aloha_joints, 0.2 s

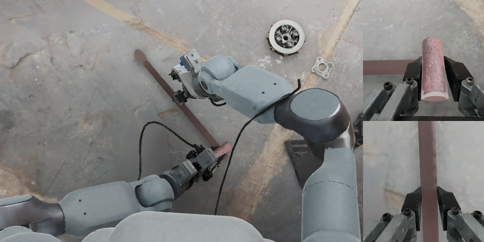R joints -5 83 -87 45 95 -30 -9, 467 45 15, 1 36 -93, 66 -70 -27, 20. L joints 50 -63 50 -80 -34 5 -19, 310 -91 37, 51 -58 -64, -74 -67 2, 26. Camera 104 8 1442, 20 1 -98, 6 -100 0
[0.876, -1.102, 0.874, -1.405, -0.590, 0.086, -0.323, 0.26, -0.081, 1.441, -1.518, 0.791, 1.661, -0.532, -0.155, 0.19]

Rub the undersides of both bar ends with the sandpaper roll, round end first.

[0.865, -1.088, 0.863, -1.394, -0.599, 0.091, -0.314, 0.00, -0.081, 1.443, -1.520, 0.789, 1.661, -0.535, -0.150, 0.00]
